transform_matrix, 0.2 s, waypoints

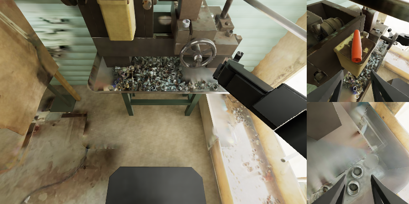R 663 -327 60, 44 -31 -84, -57 -82 0, 41. L 666 232 439, 48 -72 -50, -82 -57 5, 46. Base. Camera 218 27 586, 50 -1 -86, 0 -100 1
right matrix: 0.695 -0.569 0.438 0.663 -0.479 -0.822 -0.308 -0.327 0.536 0.004 -0.844 0.060; gripper: 0.041
left matrix: 0.323 -0.818 0.477 0.666 -0.386 -0.574 -0.723 0.232 0.864 0.049 -0.500 0.439; gripper: 0.046
base: 0.000 0.000 0.000

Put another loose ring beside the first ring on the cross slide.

right matrix: 0.699 -0.569 0.434 0.661 -0.484 -0.822 -0.299 -0.323 0.527 -0.001 -0.850 0.056; gripper: 0.042
left matrix: 0.322 -0.818 0.477 0.666 -0.386 -0.574 -0.723 0.232 0.865 0.049 -0.500 0.439
base: 0.000 0.000 0.001
